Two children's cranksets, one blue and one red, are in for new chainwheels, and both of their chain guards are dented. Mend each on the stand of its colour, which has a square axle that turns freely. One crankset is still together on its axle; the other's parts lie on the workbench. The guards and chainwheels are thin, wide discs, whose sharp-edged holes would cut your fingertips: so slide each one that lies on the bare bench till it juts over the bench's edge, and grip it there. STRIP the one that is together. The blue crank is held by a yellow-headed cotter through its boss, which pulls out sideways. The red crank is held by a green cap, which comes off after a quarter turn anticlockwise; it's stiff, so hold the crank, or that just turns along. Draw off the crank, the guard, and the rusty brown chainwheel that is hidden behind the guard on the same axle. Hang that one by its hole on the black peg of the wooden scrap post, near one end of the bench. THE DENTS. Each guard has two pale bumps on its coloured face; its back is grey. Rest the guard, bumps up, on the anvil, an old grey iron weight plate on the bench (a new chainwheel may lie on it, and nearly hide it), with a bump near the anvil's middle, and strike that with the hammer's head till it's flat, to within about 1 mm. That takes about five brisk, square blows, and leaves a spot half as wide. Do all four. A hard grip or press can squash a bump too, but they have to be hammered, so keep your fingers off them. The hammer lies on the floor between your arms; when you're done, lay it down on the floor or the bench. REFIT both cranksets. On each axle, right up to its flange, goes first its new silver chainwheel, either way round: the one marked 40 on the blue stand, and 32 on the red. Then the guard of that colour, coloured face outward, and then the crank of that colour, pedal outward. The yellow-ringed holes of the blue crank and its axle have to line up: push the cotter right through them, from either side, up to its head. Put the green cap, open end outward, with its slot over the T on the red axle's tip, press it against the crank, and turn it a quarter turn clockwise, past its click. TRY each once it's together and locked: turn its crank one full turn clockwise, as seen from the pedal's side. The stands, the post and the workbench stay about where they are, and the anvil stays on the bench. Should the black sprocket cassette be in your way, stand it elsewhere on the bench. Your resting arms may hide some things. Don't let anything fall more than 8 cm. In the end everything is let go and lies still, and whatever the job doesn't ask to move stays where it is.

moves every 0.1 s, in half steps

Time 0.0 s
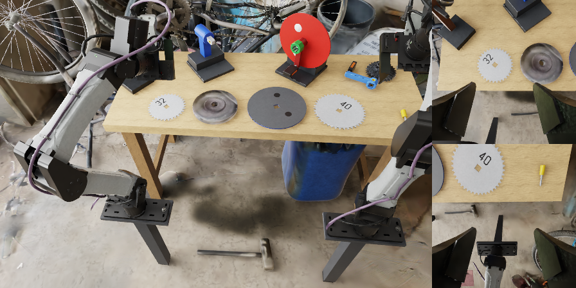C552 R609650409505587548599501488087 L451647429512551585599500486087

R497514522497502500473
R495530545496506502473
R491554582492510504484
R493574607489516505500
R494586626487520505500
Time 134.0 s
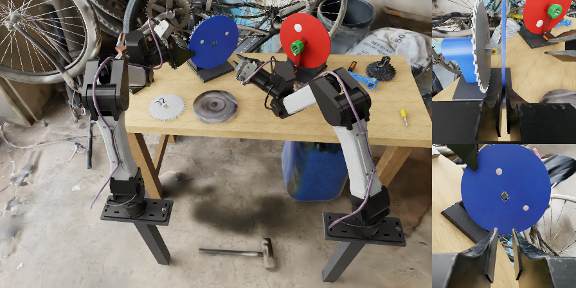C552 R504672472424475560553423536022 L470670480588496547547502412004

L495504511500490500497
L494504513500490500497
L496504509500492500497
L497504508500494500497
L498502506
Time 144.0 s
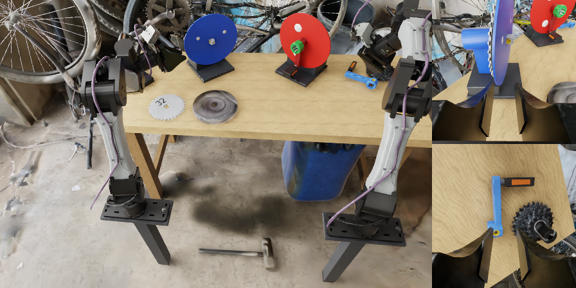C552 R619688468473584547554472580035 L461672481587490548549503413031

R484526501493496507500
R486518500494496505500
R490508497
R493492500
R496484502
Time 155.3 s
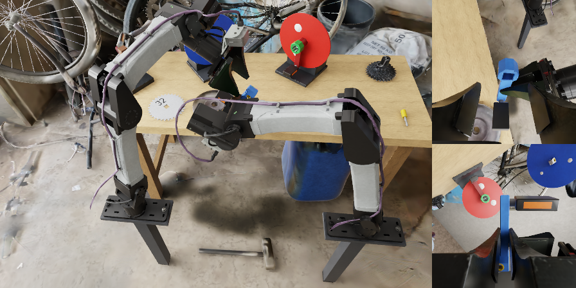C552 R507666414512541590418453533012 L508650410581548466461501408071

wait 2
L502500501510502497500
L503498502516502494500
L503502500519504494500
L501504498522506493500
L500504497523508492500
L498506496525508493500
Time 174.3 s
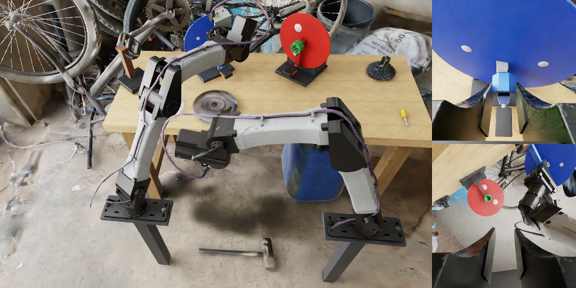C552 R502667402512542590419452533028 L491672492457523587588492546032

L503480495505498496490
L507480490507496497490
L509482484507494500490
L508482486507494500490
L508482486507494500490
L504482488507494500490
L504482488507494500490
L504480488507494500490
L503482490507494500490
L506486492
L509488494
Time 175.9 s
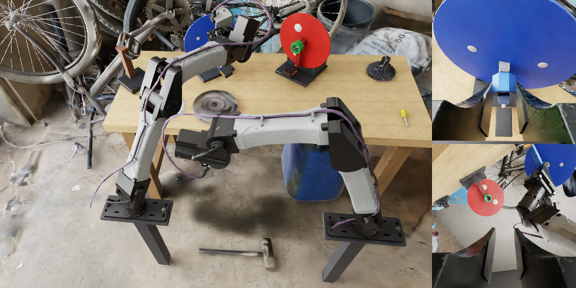C552 R502667402512542590419452533028 L491670490453520586587491549032

L503496500
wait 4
L498498503
L493496507
L491496513500502497490
L488496516498504496490
L487498518498504496490
L485496521496506495490
L483496520
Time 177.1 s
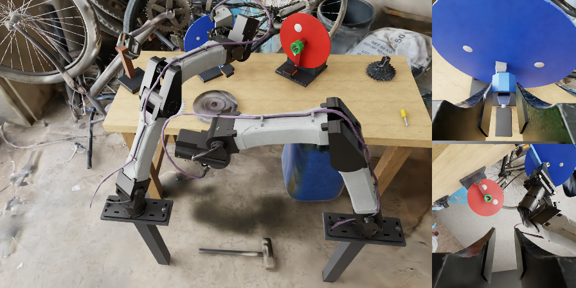C552 R502667402512542590419452533028 L492670491456522587588490547032

L483494517
L486496512
L485496511
L485496511
L486496510
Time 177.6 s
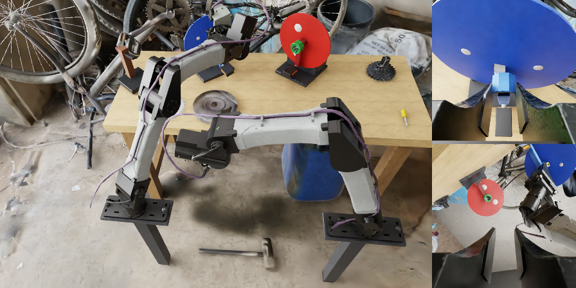C552 R502667402512542590419452533028 L492670492458523588588489546032

L484496508
L484498508
L484498508
L484498508
L485500507
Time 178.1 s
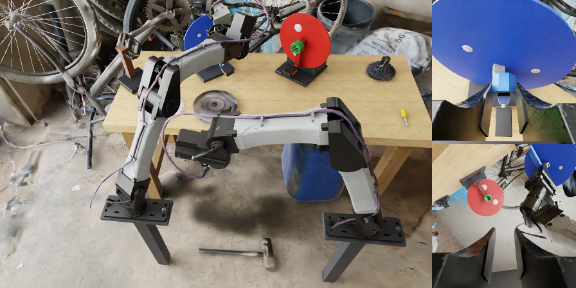C552 R502667402512542590419452533028 L492669492459524588589489544032

L485500507
L483500507
L483500507
L490500500
L496500495501496506490
L495500494500494507490
L496500492499494512490
L496500492498494513490
L496502492496492517490
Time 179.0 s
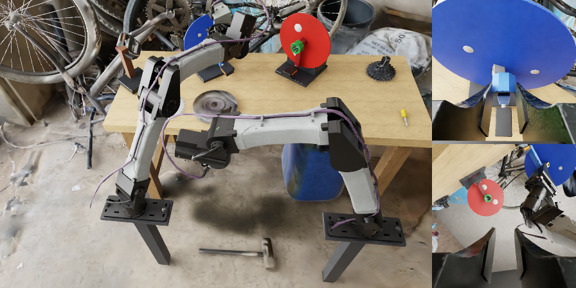C552 R502667402512542590419452533028 L492668492459523588589490544032

L497504490496492519490
L498514489495492521490
L498530489490490525490
L501534488492490526490
L504538488490490527490
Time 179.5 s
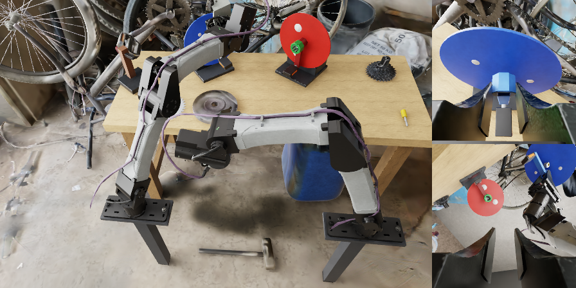C552 R502667402512542590419452533028 L491661492456520588588490546032

L506562487484492530490
L514570488481494531490
L516574487480496532490
L516580484479496534490
L516580484477496535490
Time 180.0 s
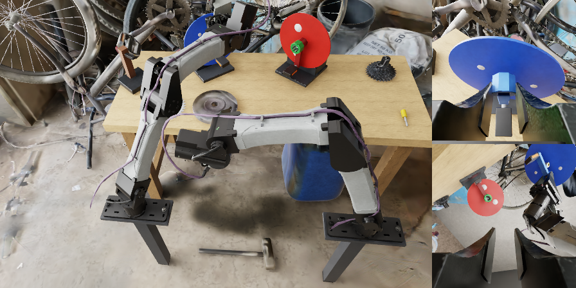C552 R502667402512542590419452533028 L489660492452518586587496549032

L518578486478498531490
L518576486480498528490
L519576484480500525490
L520574485481500523490
L522574486482500522490
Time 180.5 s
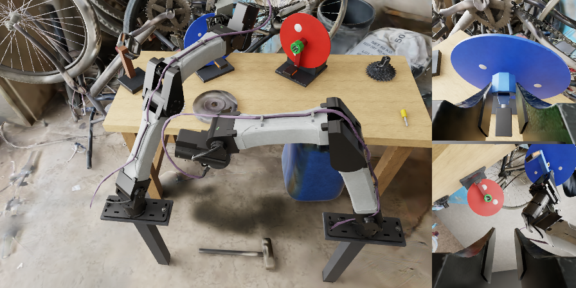C552 R502667402512542590419452533028 L489662492450518585586502550032

L521570488483500520490
L515552489488502516490
L509540494490502510490
L500522497494500505490
L494506501
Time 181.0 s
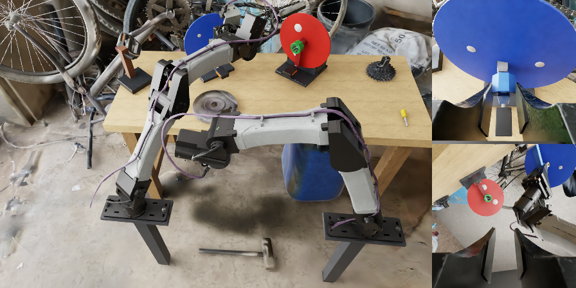C552 R502667402512542590419452533028 L492670490449519584586513549032

L496498502
L498494503
L498494503
L498494503
L499494502
L499494502
L502494501
L502494501
L502494501
L500494500
L500494500
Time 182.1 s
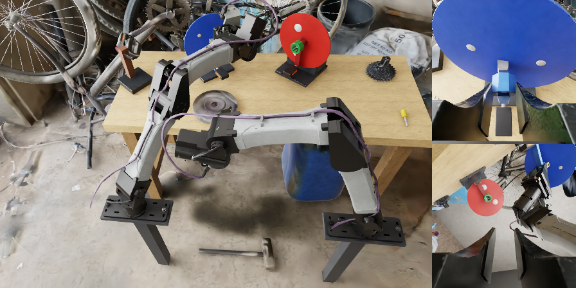C552 R502667402512542590419452533028 L492670490449520584586513549032

L500494500
L500494500
L500494500
L500494500
L495494504
L490492507
L490494510502500497490
L490492515
L486492520499502494490
L484492526499504492490
L489494522500506493490
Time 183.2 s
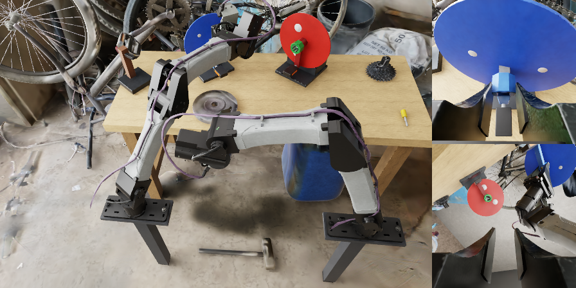C552 R502667402512542590419452533028 L490670492449520584586511549032

L494500515498506496490
L495498511
L497496508
L497496508
L498496506
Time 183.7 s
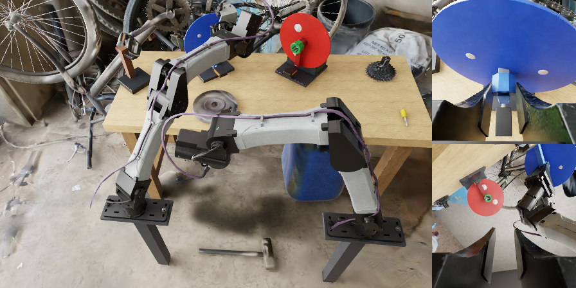C552 R502667402512542590419452533028 L490670493450521584587510549032

L498496506
L499496504
hold
L501496498
L502496497
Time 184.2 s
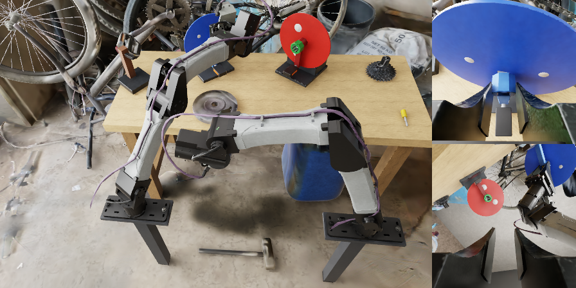C552 R502667402512542590419452533028 L489670494451521584587510548032

L502496497
L502496497
L502496497
L501496498
L501496498
L501496498
L501496498
hold
L501498498
L501496498
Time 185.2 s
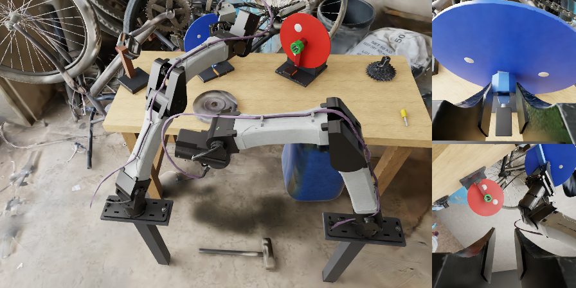C552 R502667402512542590419452533028 L489670494451522585587510548032

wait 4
L496498502
L492498504501498498490
L490498510503500495490
L488498516505500493490
L484498523507500493490
L482498529509496491490
L484498526509496494490
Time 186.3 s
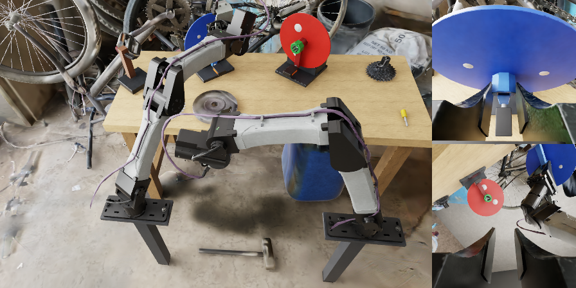C552 R502667402512542590419452533028 L488670495454523586589507546032

L489498519508496496490
L490498515507496497490
L491498513507496497490
L491498513507496497490
L492498511506496499490
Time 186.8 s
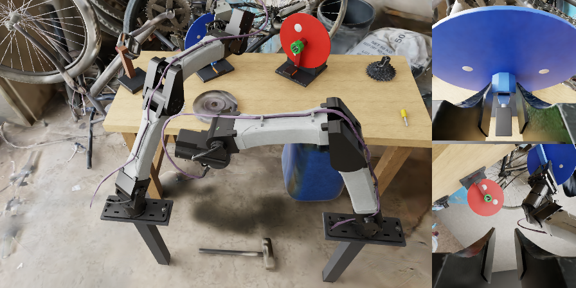C552 R502667402512542590419452533028 L488670496454523586589506546032

L492498511506496499490
L494498508506496499490
L495498507504496498490
L497498505
L497498505
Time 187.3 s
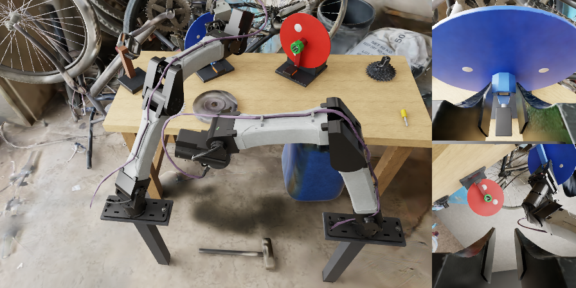C552 R502667402512542590419452533028 L487670497454522586589505546032

L497498505
L499498502
L503498500
L503498500505498496490
L500498500506498495490
L500498500506498495490
L501498498505498493490
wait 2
L501498498503498495527
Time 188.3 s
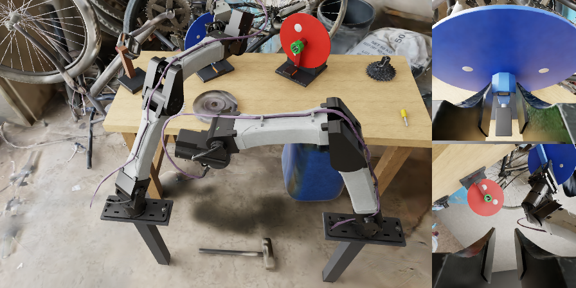C552 R502667402512542590419452533028 L487670497453521586588504547033

L501498498503500495527
L501498498502500497524
L500506493
L504514488492502504500
L504518488491502506500
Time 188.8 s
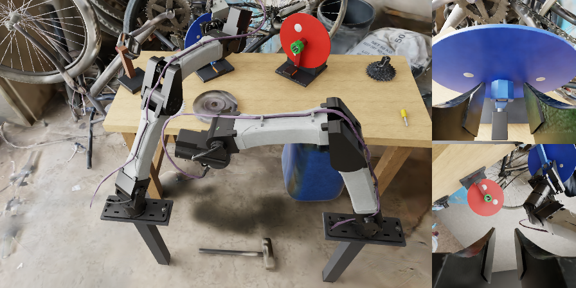C552 R502667402512542590419452533028 L487667499453519586588497548057

L503518490491502506500
L515512469490502507500
L524504449491502506500
L532496437494502505500
L540486430
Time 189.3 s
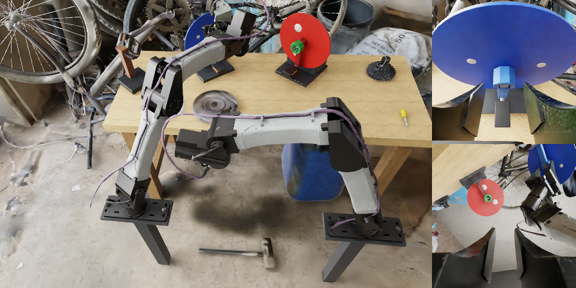C552 R502667402512542590419452533028 L490668493454521586588500547057

L526488450
L508498471
L495504489498496503500
L495508494497496505500
L493506495497498505500
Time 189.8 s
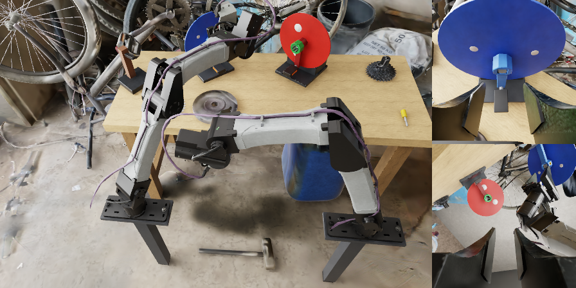C552 R502667402512542590419452533028 L493666488454521586588499547057

L496504495
L497502498
hold
hold
hold
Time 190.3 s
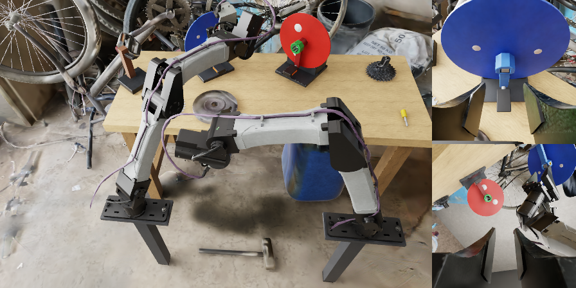C552 R502667402512542590419452533028 L492667488453522586588501548057

hold
hold
R527506507499510509518
R556514515497522518518
R599526523495538531511
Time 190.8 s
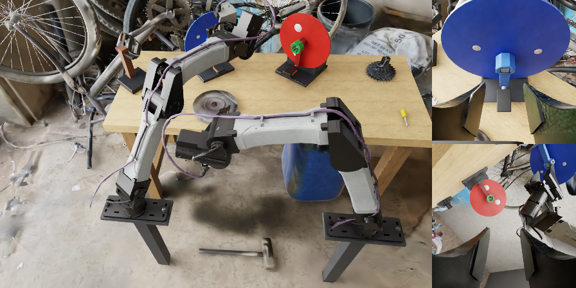C552 R504669403514542590422449536046 L492667488453522586588501548057

R638532529493552544500
R665534531492562553500
R671534525492566560500
R667540520491568565500
R664548518491568565500
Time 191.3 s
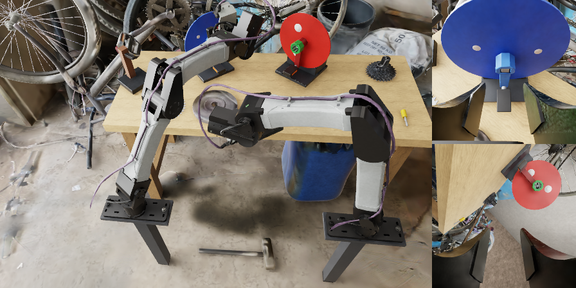C552 R535674411534552578460433562046 L492667488453522586588501548057

R658552516493568566500
R651554516493566569500
R642554517495566570500
R637554518498564569500
R631556519499562570500
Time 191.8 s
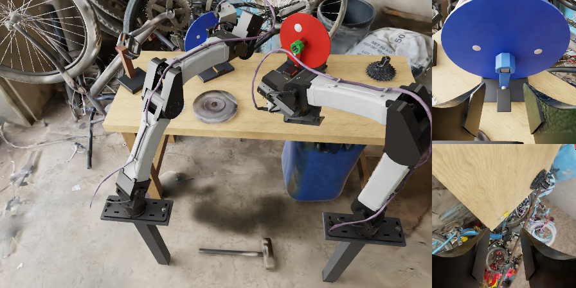C552 R570681416545569557518430569046 L492667488453522586588501548057

R627558521500560569500
R623550523502558570500
R620544528502556570500
R618530530505554569500
R617514532506552571500
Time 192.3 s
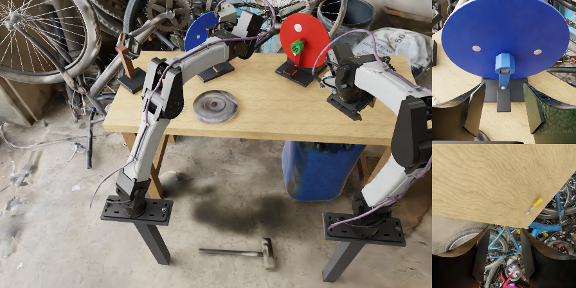C552 R604688418539585536571447546046 L492666488453521586588501548057

R614496544509550570500
R613494545508548569500
R608504535504544571500
R600510524502544573500
R573518518501540567500
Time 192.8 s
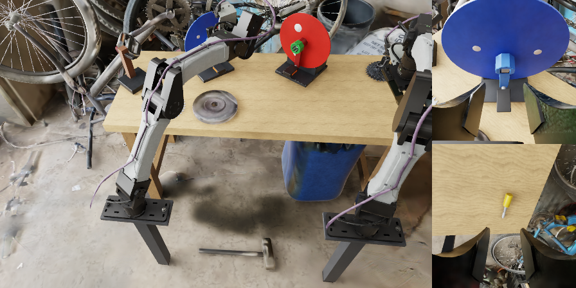C552 R636684426522593530596475508046 L492666488453521586588501548057

R546524515502536563500
R507534510501524550500
R487538508501516540500
R475542507501508530500
R479542509504504522500
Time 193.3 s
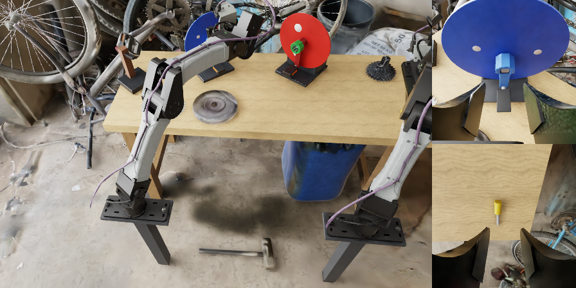C552 R642688427508596528600493495046 L492666488453521586588501548057

R484538508502504518500
R485536504501504516500
R490524510502504514500
R490524510504502512500
R490522510504502512500
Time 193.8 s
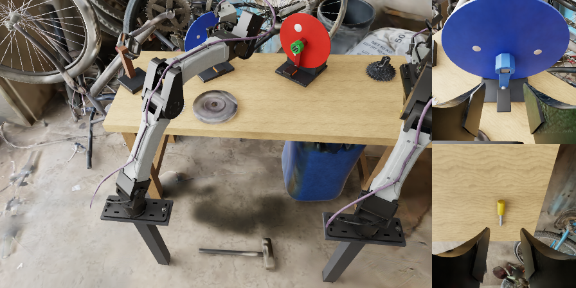C552 R641689426506596527600495494046 L492666488453521586588501548057

R490522510504502512500
R494520508502502511500
R495516507501502508500
R498510503
hold
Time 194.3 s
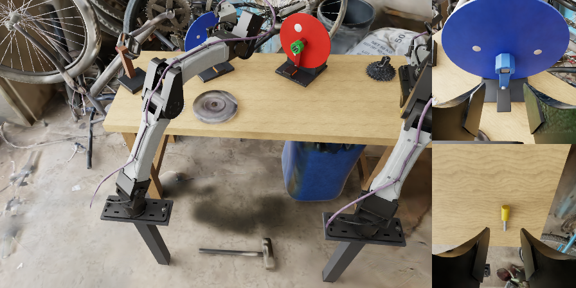C552 R640692428501596528600501493046 L492666488453521586588501548057

hold
hold
R501496498
R501496498
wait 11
R505512503
R509526509502502497500
R507536510
R506542509
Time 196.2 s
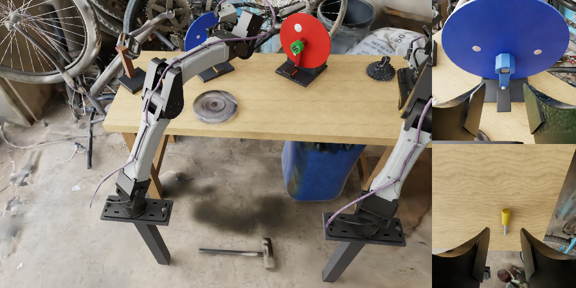C552 R640696428500596528600502493046 L492666488453521586588501548057

R506534512
R507532515
R503530510
R499530504500500500500
R500522503
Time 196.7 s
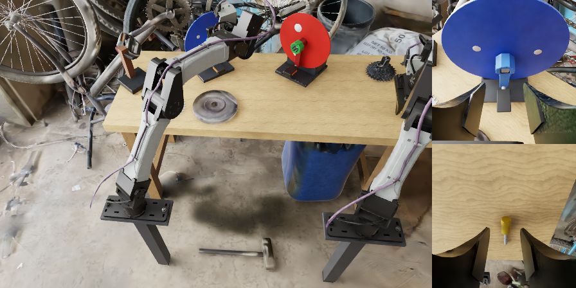C552 R640701428501596528600502493046 L492666488453521586588501548057

R501512506
R501510506
R499512504
R499512504
R500512503
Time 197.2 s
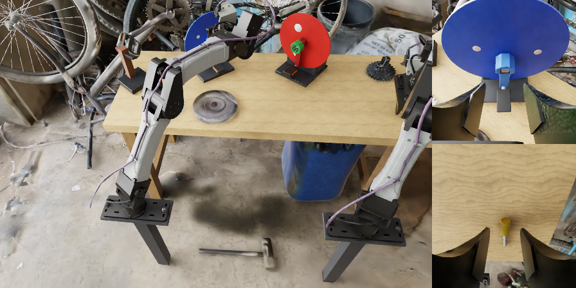C552 R640701428501596529600501493046 L492666488453521586588501548057

R500510503
R499508502
R499506502
R499506502
R500506500
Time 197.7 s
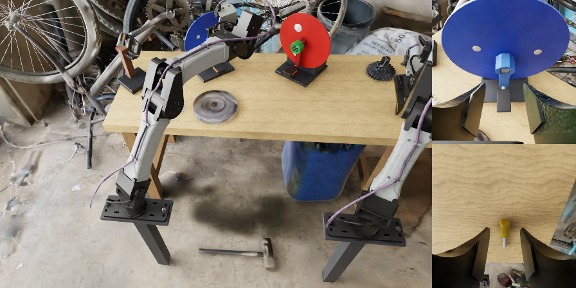C552 R640702429501596529600501493046 L492666488453521586588501548057

R500504500
hold
hold
hold
hold
R500500500498500499460 L492502477504512498500
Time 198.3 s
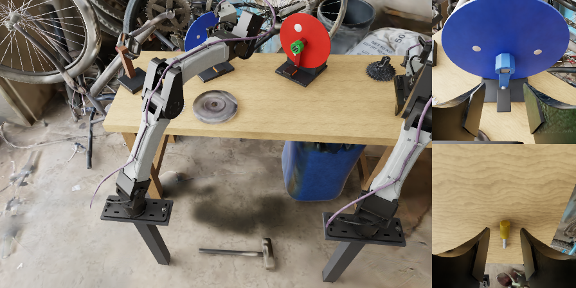C552 R640702429501596529600501493037 L492667488453521586588501547057

R500500500498500499460 L484502454511524495500
R500500500498500499472 L455502436517542493500
R501498498500500500488 L443462438531554480500
R501498498500500500488 L450434460538554473500
R500498500500500500488 L462426485541548473500
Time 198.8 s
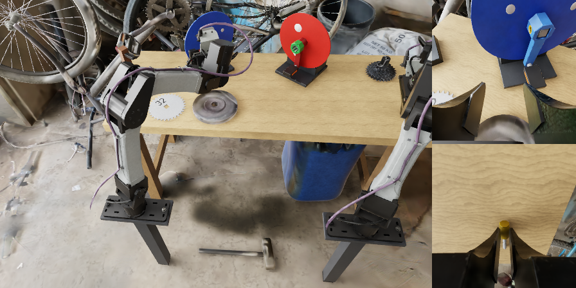C552 R640703429501596529600501493013 L479675473474519595596501527057

L487438505532534479500
L505460506521526488500
R501472498 L518468503514518490500
R500446497 L511476498509514494500
R491420523507504505490 L503484495506510495500
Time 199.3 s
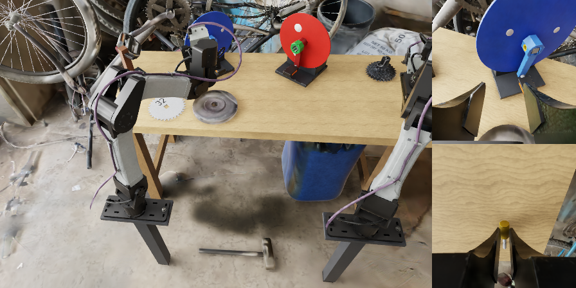C552 R641698430502595530600501492013 L479671474484511598598493517057

R480408542511506513490 L500488493505508496500
R463410567514508522490 L497488493505504496500
R439416582515508530490 L497482498505502496500
R414416598522508538490 L496486499
R401410606527510541490 L497494500
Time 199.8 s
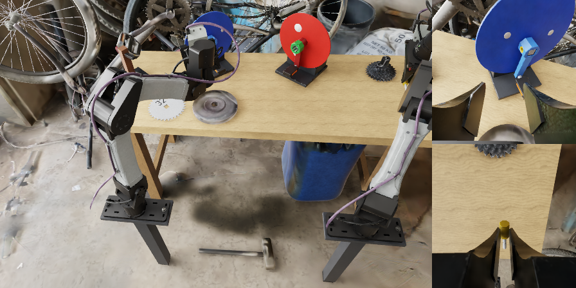C552 R638680447498590543599509487013 L478668473487509599599491513057

R388404610536514543490 L498502499
R384402612543516543490 L498506499
R379402605545518544490 L498506499
R384392616553518543490 L500506500
R392382629561520538490 L500504500
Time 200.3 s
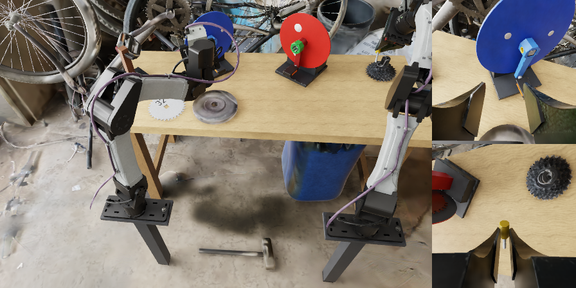C552 R618664468487575565593532481013 L478668473487509599599491513057

R396372637567522537490
R396356637572524536490 L500504500
R396346633575526536490 L500504500
R393340623578530535490
R394326616581534535490
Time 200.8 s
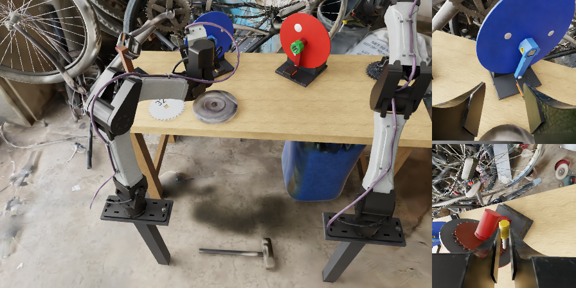C552 R596651492485549586580557482013 L478668473487509599599491513057

R385324597578536535490
R378314583577536537490
R367348560562532537490
R360382543549528537490
R357438526533524536490
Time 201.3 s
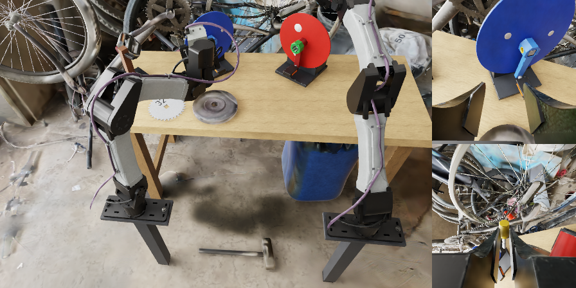C552 R565633504491521597566575490013 L478668473487509599599491513057

R356476516519520535490
R359504508515516535490
R361522507512512535490
R367534504511508537490
R370532501513504541490
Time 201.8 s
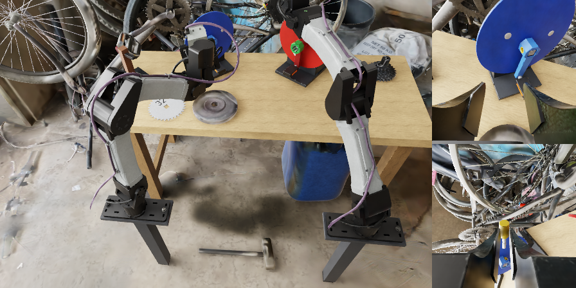C552 R533643502490521597552585486013 L478668473487509599599491513057

R387534504516500543490
R399538507518498544490
R422534513520496544490
R434520517523494543490
R448512522525490545490
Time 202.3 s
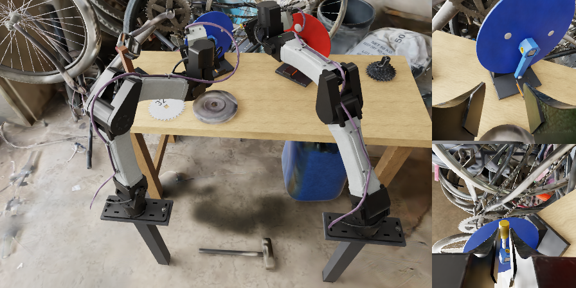C552 R516660503484520597534593486013 L478668473487509599599491513057

R452508523525486545490
R455510519525482545490
R457514519525478545490
R464510516523478543490
R468504514524478542490
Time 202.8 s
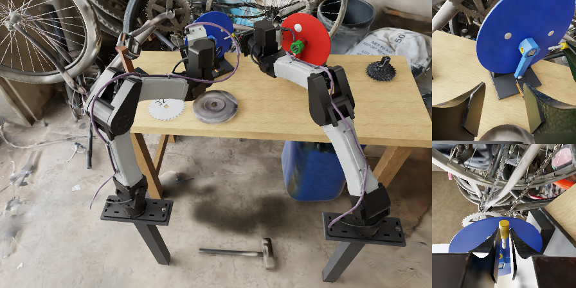C552 R509672506474511596514599492013 L478668473487509599599491513057

R472490505522480535490
R474478499522484531490
R471466489521488522490
R468462482518492515490
R474466484516492512490
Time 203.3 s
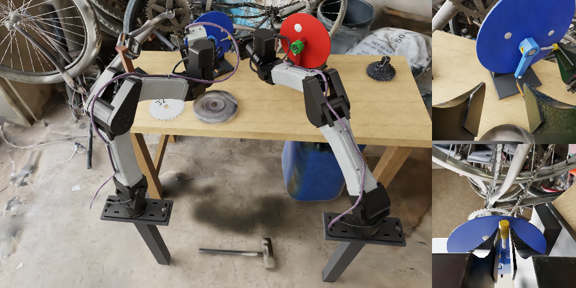C552 R506674507469504595503600497013 L478669473487509599599491513057

R478472487513494509490
R479472488511494508490
R482474487513494506490
R484474488513494506490
R485474490513494506490
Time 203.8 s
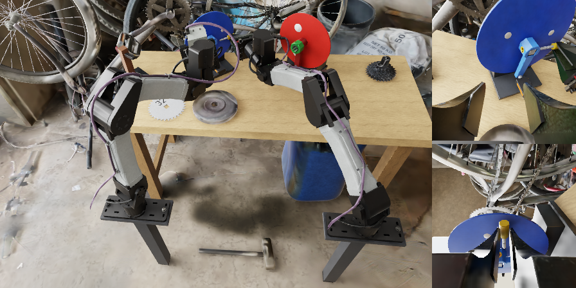C552 R505673507469502595501600498013 L478669473487509599599491513057

R485476490511494505490
R489480492509496504490
R493486495505498503490
R497492498
hold
